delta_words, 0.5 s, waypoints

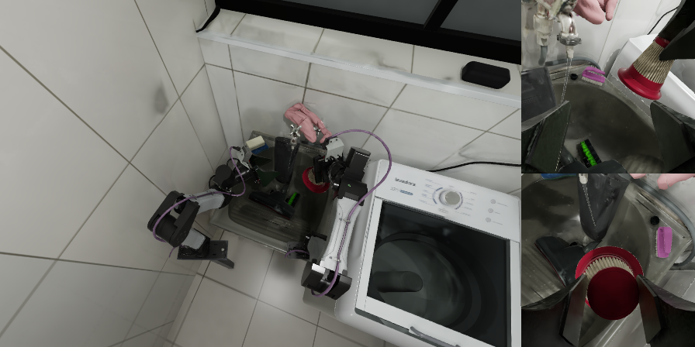R 215 721 392, -27 57 77, 94 -1 33, 55. L 31 754 420, 89 -16 42, 35 -35 -87, 87. Camera 970, -2 89 46, 100 2 0

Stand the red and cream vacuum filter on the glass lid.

R right 103 up 18 near 24 tipnear 1 cw 31 tipleft 1 close 25 L left 39 up 26 away 61 tipnear 31 ccw 1 tipright 10 open 1
